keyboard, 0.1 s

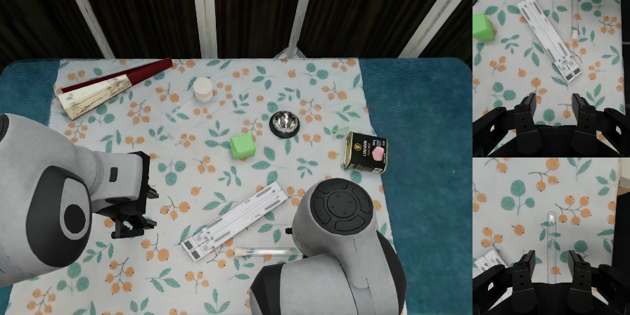R 155 693 95, 10 100 0, 1 0 -100, 42. L -157 631 153, 32 95 0, 2 0 -100, 47. Camera 825, 1 92 38, 100 -1 0

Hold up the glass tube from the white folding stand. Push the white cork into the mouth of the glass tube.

esc
